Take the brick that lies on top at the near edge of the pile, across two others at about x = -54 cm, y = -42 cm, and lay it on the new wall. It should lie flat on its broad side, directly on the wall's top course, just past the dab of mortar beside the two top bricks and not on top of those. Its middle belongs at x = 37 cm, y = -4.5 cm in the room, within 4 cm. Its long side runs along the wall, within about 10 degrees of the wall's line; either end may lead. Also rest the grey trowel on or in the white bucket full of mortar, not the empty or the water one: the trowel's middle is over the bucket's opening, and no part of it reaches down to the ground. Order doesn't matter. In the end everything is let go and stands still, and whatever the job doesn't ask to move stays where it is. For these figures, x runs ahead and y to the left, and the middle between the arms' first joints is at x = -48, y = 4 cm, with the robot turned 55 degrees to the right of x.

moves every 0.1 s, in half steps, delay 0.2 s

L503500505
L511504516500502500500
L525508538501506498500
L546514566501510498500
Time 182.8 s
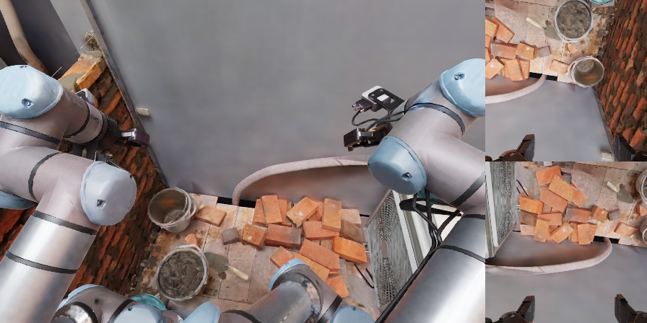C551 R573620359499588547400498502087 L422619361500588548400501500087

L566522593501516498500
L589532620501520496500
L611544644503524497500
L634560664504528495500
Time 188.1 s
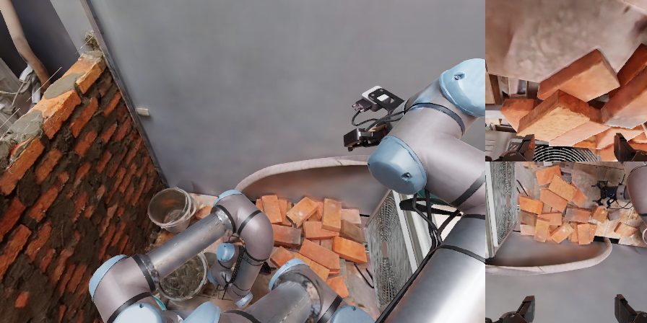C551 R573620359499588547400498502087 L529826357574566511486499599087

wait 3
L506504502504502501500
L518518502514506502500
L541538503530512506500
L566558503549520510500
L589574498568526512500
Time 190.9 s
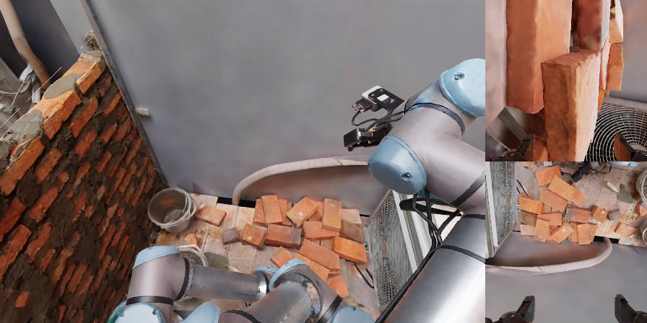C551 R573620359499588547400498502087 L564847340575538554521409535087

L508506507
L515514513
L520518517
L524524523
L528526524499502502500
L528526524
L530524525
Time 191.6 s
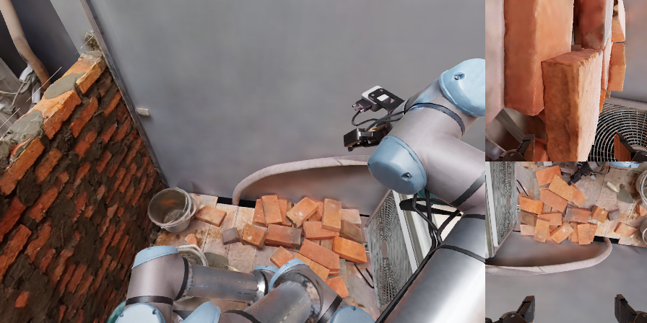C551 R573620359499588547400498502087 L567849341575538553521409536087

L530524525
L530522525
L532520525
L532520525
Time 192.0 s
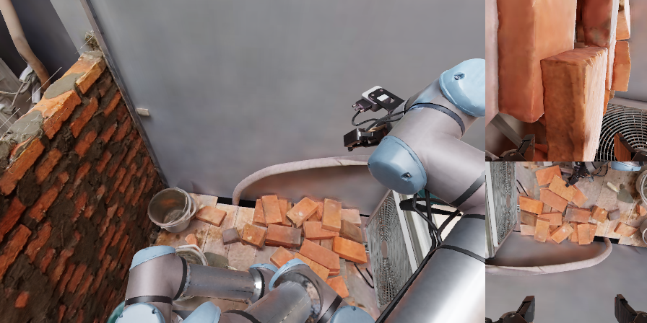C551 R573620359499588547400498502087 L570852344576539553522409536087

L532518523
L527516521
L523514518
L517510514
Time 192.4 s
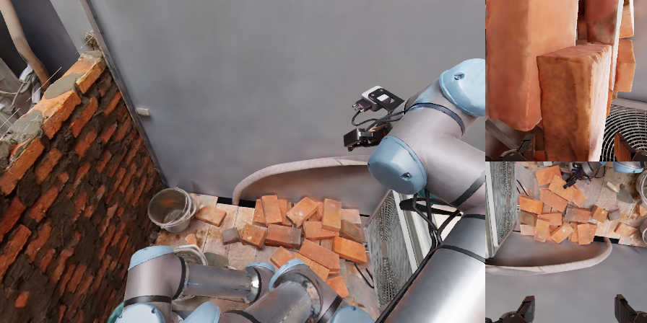C551 R573620359499588547400498502087 L574854347576539553522409536087

L513508511
L508506507
L504504506
L500496500503500499460
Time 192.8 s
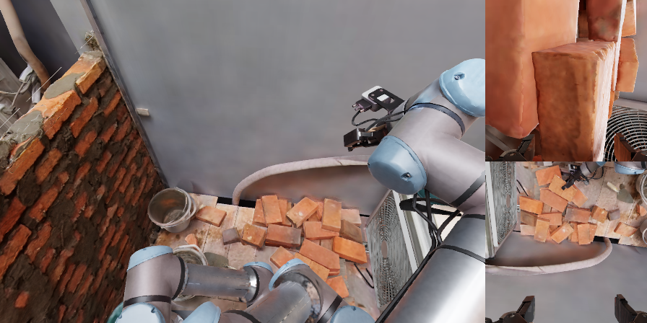C551 R573620359499588547400498502087 L577855349576539553522409536087

L497486497505500497460
L494480494508500496460
L493474489508500496490
L494470487508500496460
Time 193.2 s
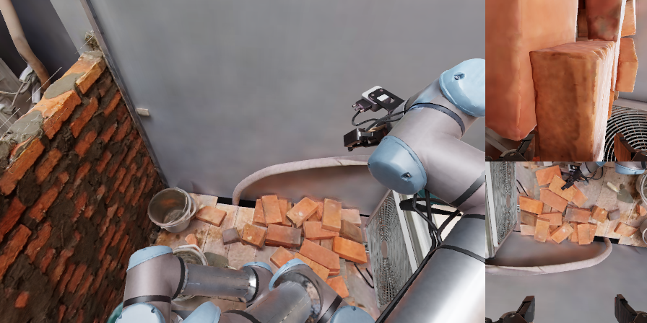C551 R573620359499588547400498502087 L577855349576539553522409535087

L494466487508500494460
L499470491508500496460
L502476494506500496460
L497460497511500493460
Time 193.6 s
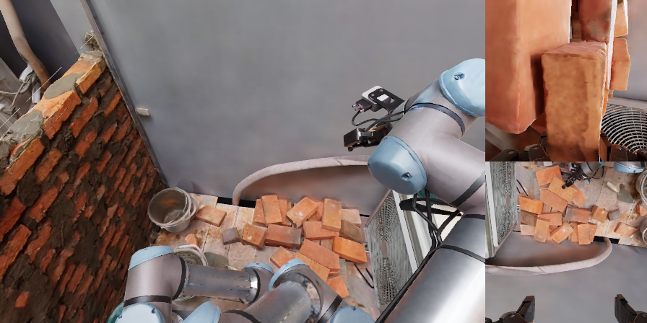C551 R573620359499588547400498502087 L575853347576536554521408532054

L490442499514500490460
L470404513521498486460
L451372526529496482460
L429360555529490482460
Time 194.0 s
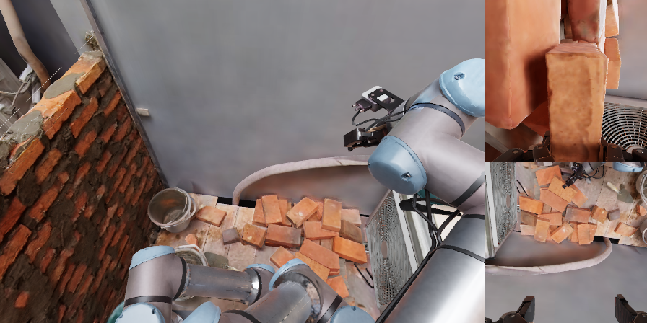C551 R573620359499588547400498502087 L574849347577532555519406529048

L413358581526486483460
L428392571518486489460
L420398583516484490490
L415400592515484492490
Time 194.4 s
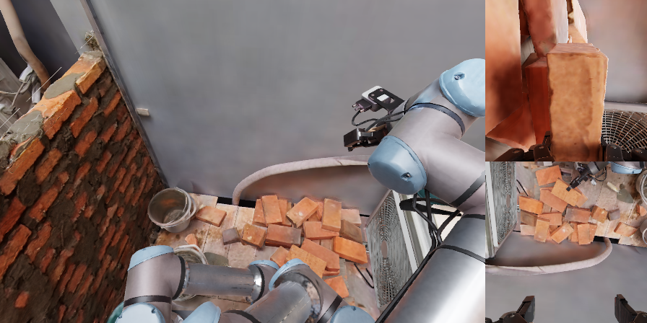C551 R573620359499588547400498502087 L567834352577521560512402519047

L405394604516482490490
L424414585513486494490
L420410590513484492490
L414406594513482492490
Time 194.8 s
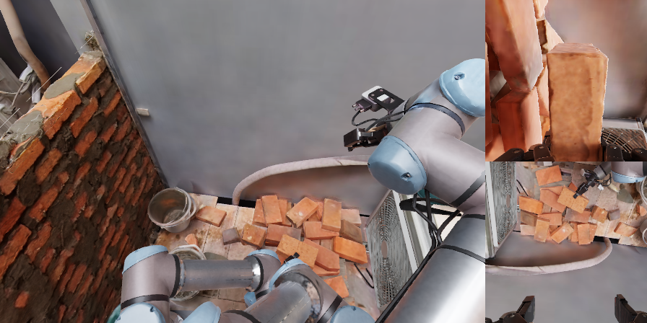C551 R573620359499588547400498502087 L556823362573515566508401513047

L404396605515480492490
L424414585513484494490
L418408591513484494490
L413404593515484494490
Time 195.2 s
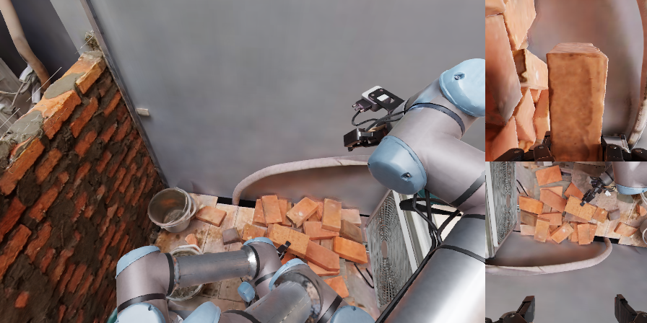C551 R573620359499588547400498502087 L546813373569509572505400508047

L418408591513484494490
L422414584513486494490
L444436562510490495490
L464456541508494496490
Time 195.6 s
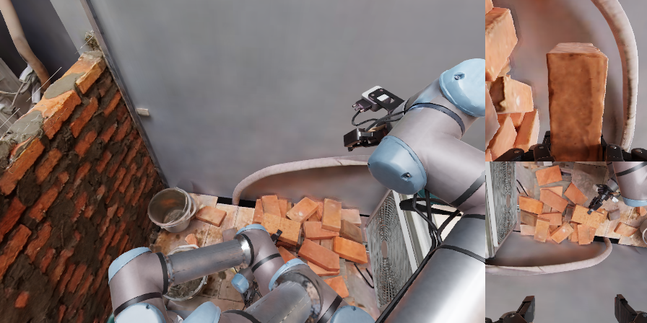C551 R573620359499588547400498502087 L536802384564504577502400504047

L482472523505496497490
L492482512
L498488508
L501490504
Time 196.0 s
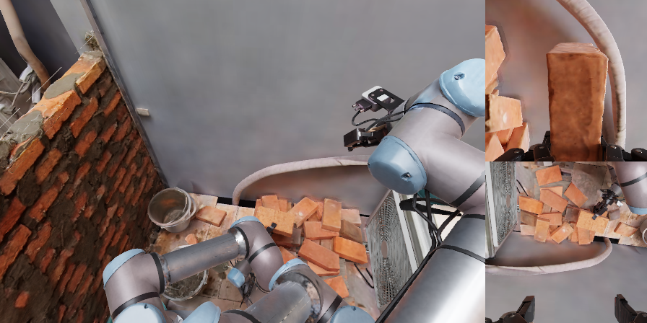C551 R573620359499588547400498502087 L530797390561501579501400501047

L501492503
L501494503
hold
hold
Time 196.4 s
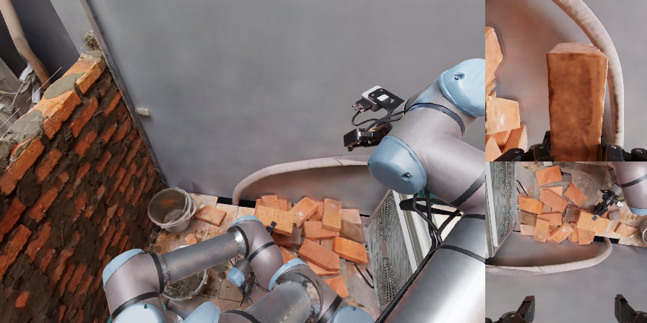C551 R573620359499588547400498502087 L530796390561500579500400500047

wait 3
L482488505500496500490
L465472512500490500490
L429442523500480500490
L400416535500472500490
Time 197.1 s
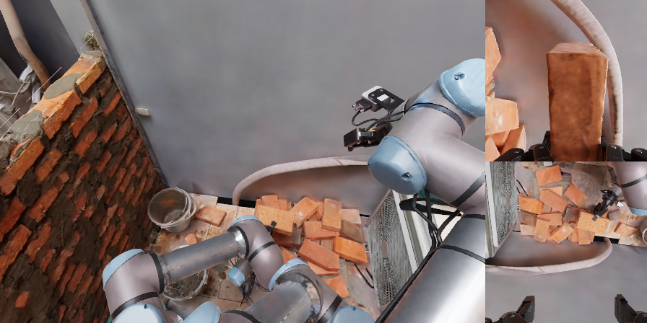C551 R573620359499588547400498502087 L530795391561500579500400500047

L378398544500466500490
L364386548500462500490
L393410539500470500490
L389406537500468500490
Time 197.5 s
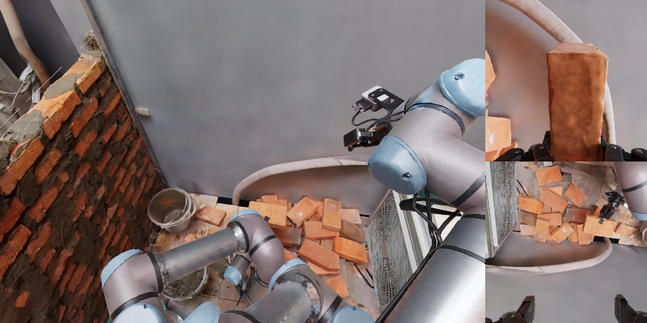C551 R573620359499588547400498502087 L521788394554500584500400500047

L384404538500468500490
L372394542500464500490
L362384548500460500490
L391410536500470500490
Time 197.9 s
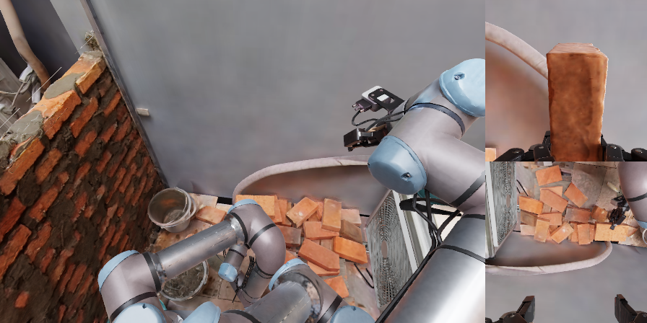C551 R573620359499588547400498502087 L506775399540500592500400500047

L389406537500468500490
L384404538500468500490
L372394542500464500490
L362384548500460500490
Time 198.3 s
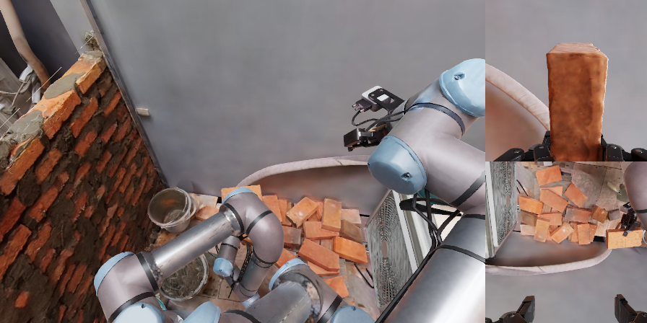C551 R573620359499588547400498502087 L493764404528500596500400500047

L391410536500468500490
L390406535500468500490
L385404536500466500490
L374392537498464499490
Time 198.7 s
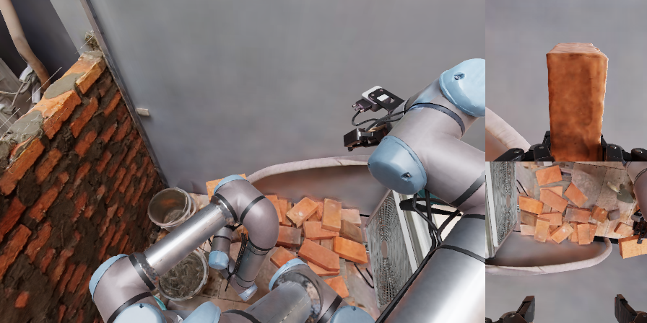C551 R573620359499588547400498502087 L476750410512500599500400500047

L365380538498460499490
L394406528498470499490
L393402526500468500490
L389396523500468500490
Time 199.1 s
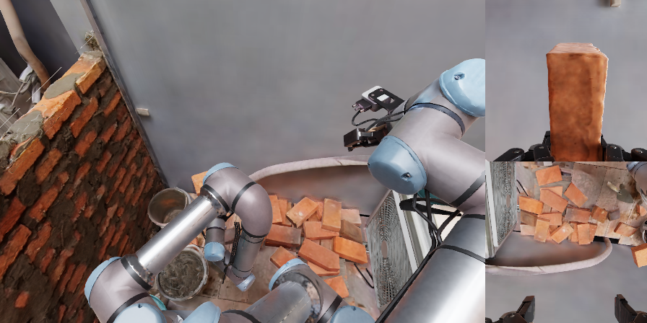C551 R573620359499588547400498502087 L462738414497500600500400500047

L379382522500464500490
L371370521499462502490
L398398515497470501490
L398394511497470501490
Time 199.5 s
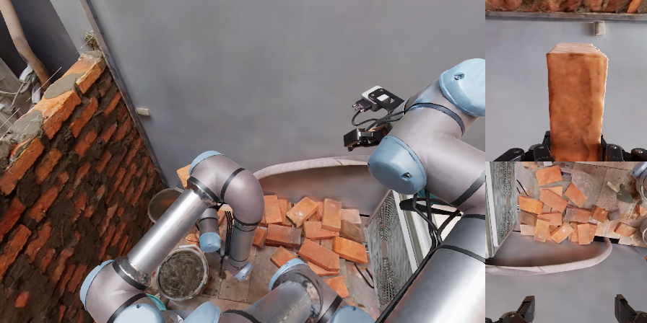C551 R573620359499588547400498502087 L449725417483500599499400500047

L396388508498468499490
L387374503498464499490
L380360501500462500490
L406390499500470500490
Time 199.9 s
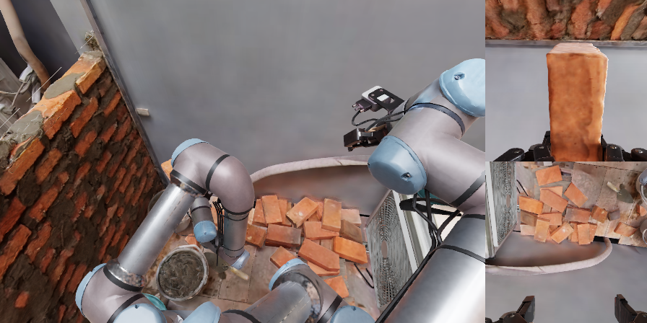C551 R573620359499588547400498502087 L436711419470500595500400500047

L405386494500470500490
L404382492498470499490
L397368487498466499490
L390354483498464499490
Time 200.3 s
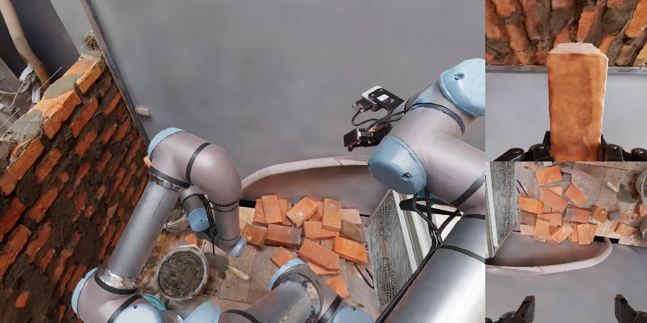C551 R573620359499588547400498502087 L423696419457500590499400500047

L415386485498470499490
L414380480498470499490
L413376478498470499490
L405362475498466499490
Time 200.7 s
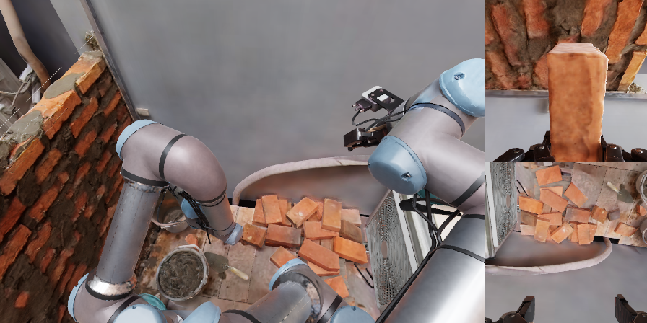C551 R573620359499588547400498502087 L411681418445501584499400500047

L398350471500464500490
L420384476500472500490
L418380475500470500490
L416376475499470497490
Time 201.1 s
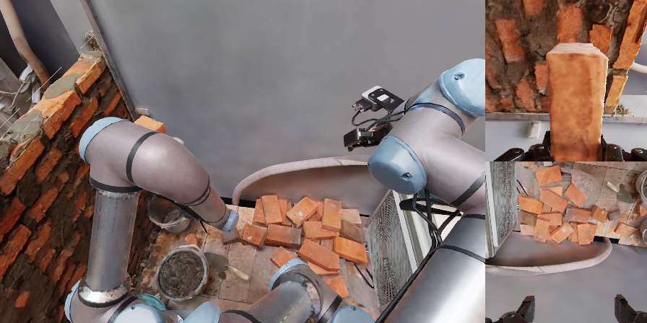C551 R573620359499588547400498502087 L401665415434501576499400501047

L408362474499466497490
L398350471499464497490
L421382476500472500490
L418378475500472500490
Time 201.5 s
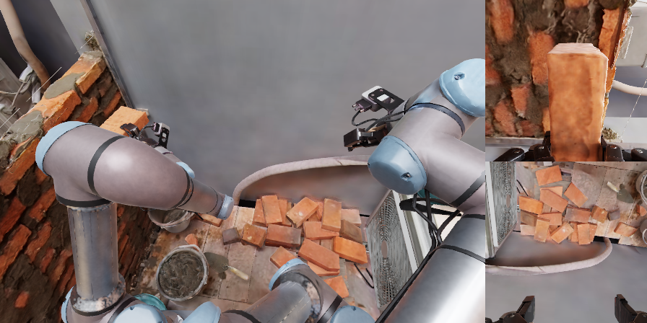C551 R573620359499588547400498502087 L390650412425502567498400500047

L416372475500470500490
L415372476498470499490
L416372475498470499490
L427390478498474499490
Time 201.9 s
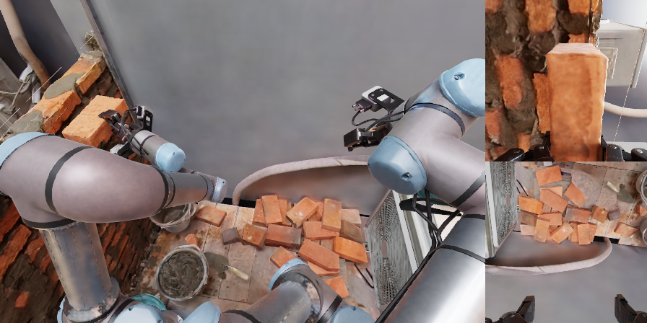C551 R573620359499588547400498502087 L380635409418502557498400500047

L439408482498478499490
L458436488500486500490
L475460494500492500490
L486478498
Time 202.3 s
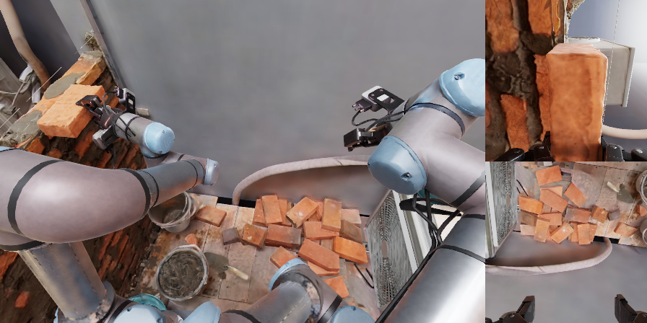C551 R573620359499588547400498502087 L371621406412503547497400500047

L494488498
L498494499
hold
hold
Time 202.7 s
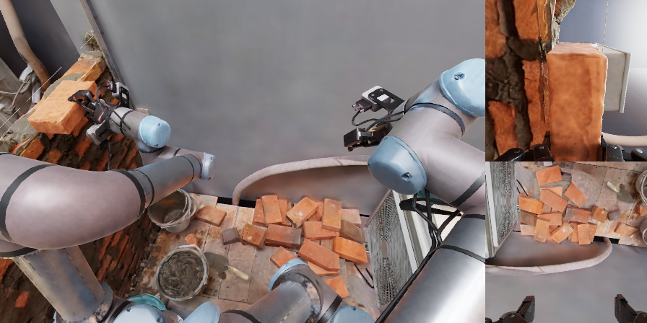C551 R573620359499588547400498502087 L369617406411503545497400500047

hold
hold
hold
L487502502
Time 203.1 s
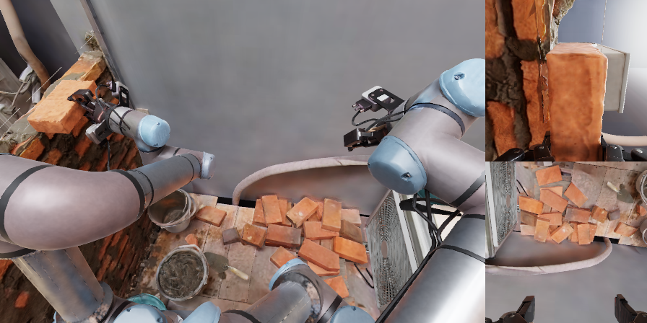C551 R573620359499588547400498502087 L368617406411503545497400500047

L476502503
L465502503
L458504505
L463504505
L460504506
L460504506
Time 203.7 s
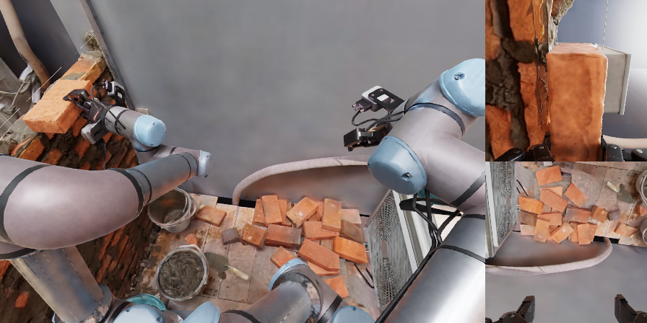C551 R573620359499588547400498502087 L365617406411503545497400500047

L456504507
L454504506
L460504506
L460502506
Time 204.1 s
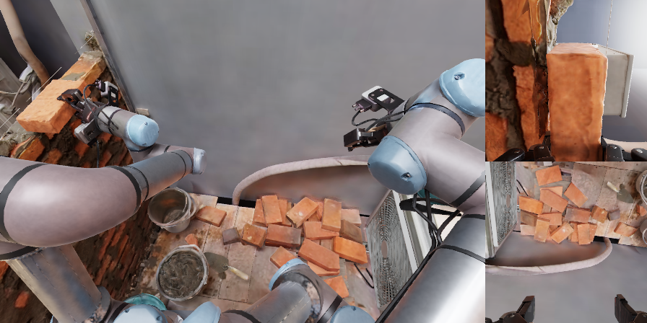C551 R573620359499588547400498502087 L360617406411503545497400500047

L460502506
L456502505
L454504506
L463504505
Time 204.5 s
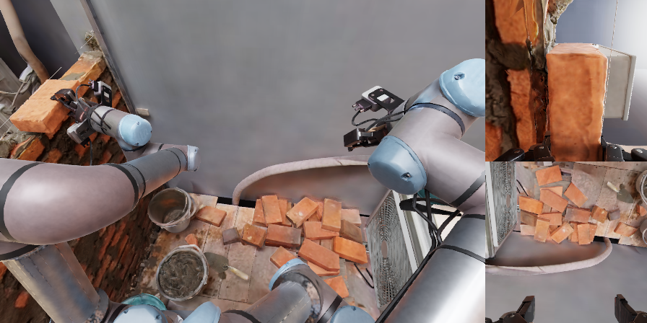C551 R573620359499588547400498502087 L355617407411503545497400500047

L463508505
L465512505
L471516505
L480518504
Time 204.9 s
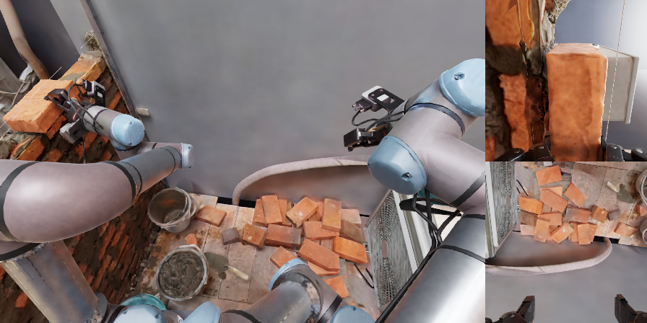C551 R573620359499588547400498502087 L350617407411503545497400500047

L488516504
L493514502
L497510503
L497508501
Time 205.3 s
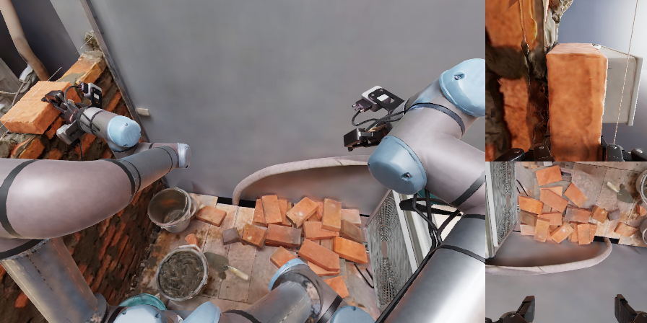C551 R573620359499588547400498502087 L347619407411503545497400500047

L499506502500500500517
L499506502500500500517
L502504501500500500517
L502502501500500500517
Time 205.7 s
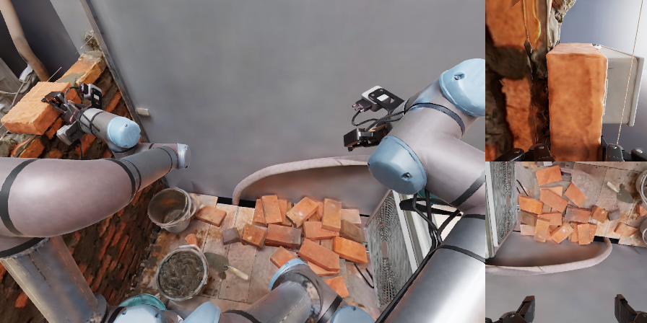C551 R573620359499588547400498502087 L347619408411503545497400500047

L515502499500500500517
L526502498
L539502498
L546500496
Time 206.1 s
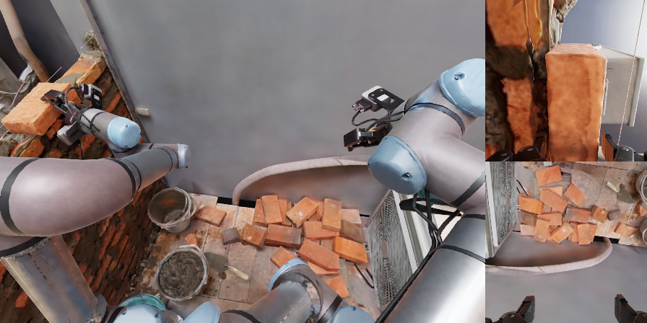C551 R573620359499588547400498502087 L347620408410503545497400500064

L548498495
L550500495
L544500495
L537494495
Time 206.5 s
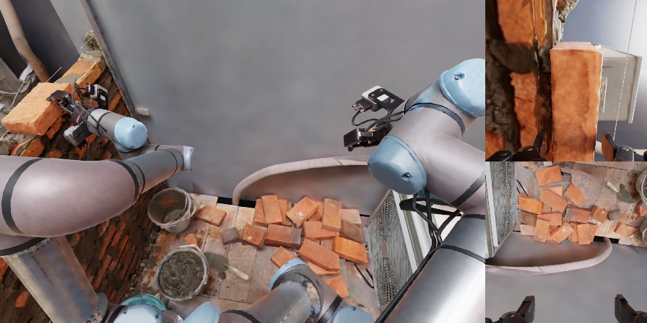C551 R573620359499588547400498502087 L352620407410503545497400500064

L528490497
L519462500
L510436503
L492440504
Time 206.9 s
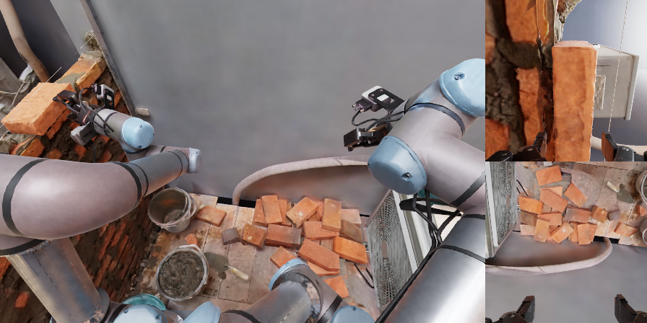C551 R573620359499588547400498502087 L356620407410503545497400500064

L477450505
L465470505
L456482505
L453490503
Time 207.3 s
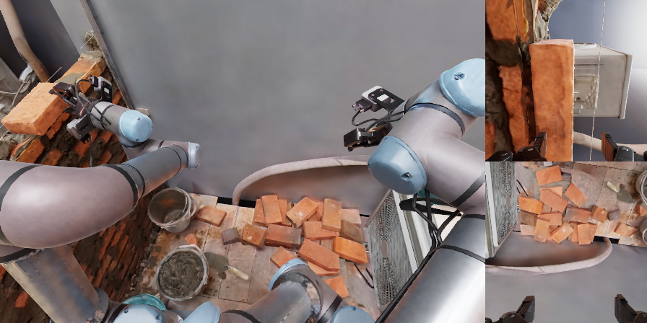C551 R573620359499588547400498502087 L356613407411503545497400500064

L453496503
L450500505
L456500505
L465500503
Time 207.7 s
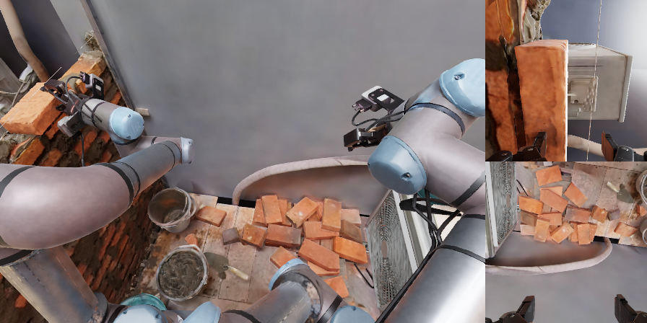C551 R573620359499588547400498502087 L351612408411503545497400500064

L474500502
L506484500
L535468497
L572446492
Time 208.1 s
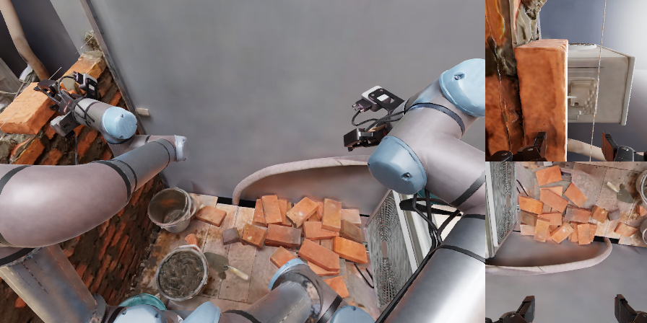C551 R573620359499588547400498502087 L347612408411503545497400500064

L602424489
L602400489
L596380489
L572374492
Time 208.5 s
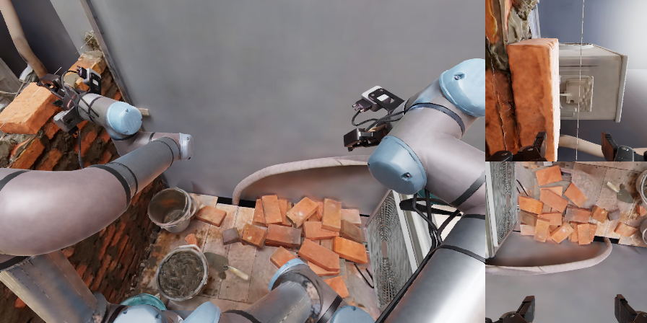C551 R573620359499588547400498502087 L353606408410503545497400500064

L552376494
L533406496
L518438495
L509464497
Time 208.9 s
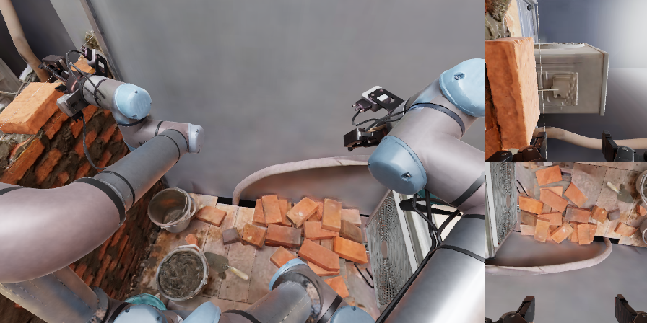C551 R573620359499588547400498502087 L363592407410503545497400500064

L505482497
L503490499
L503494499
L503496499
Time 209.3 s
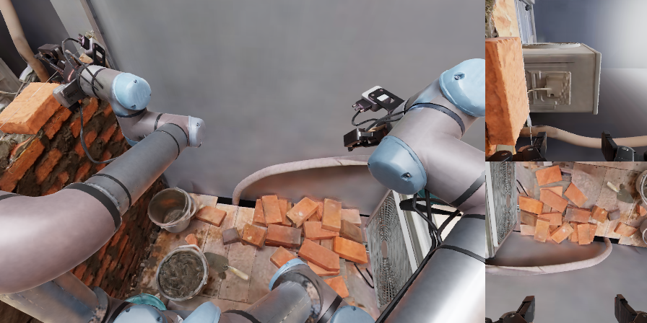C551 R573620359499588547400498502087 L364587407410503545497400500064

hold
hold
hold
hold
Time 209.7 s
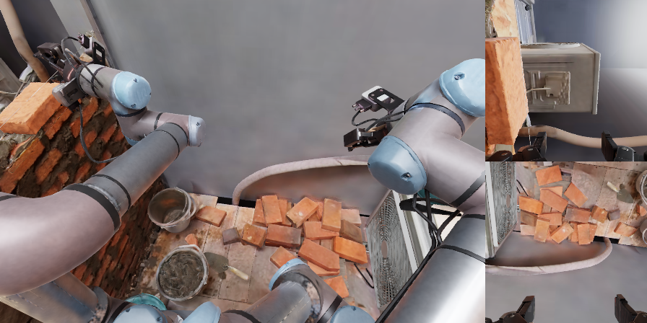C551 R573620359499588547400498502087 L365586407411503545497400500064

hold
R501502503
R504506512500498500500
R510512528497494501500
R514522549496492501500
R519532571493488502500
R519546595491484501500
R518564619489480501500
R513584641489476503500
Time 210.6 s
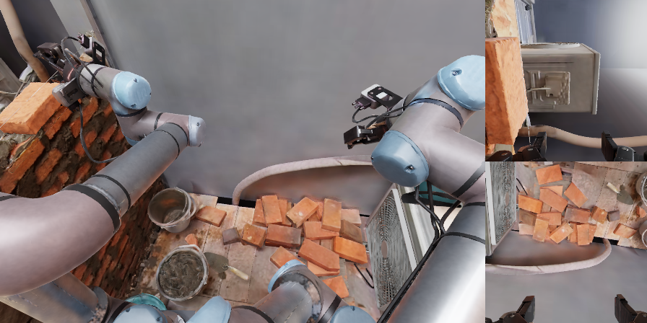C551 R574623364497589546400498499087 L365586406411503545497400500064

R503608663487474502500
R487634681485470501500
R468662696483468501500
R467634653487474500500
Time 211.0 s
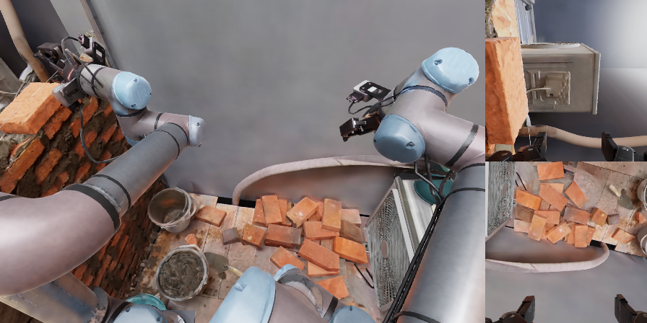C551 R576632380492591541401496490087 L365586406411503545497400500064

R446658659485472499500
R423686664486470498500
R432654629488476498500
R406692640486472498500
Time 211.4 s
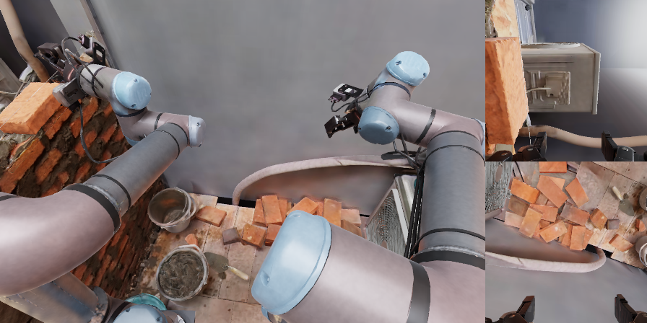C551 R572649400488593534403495478087 L365586407411503545497400500064

R377728639484470497500
R395690609489476496500
R363732609487472496500
R394676575490478497500
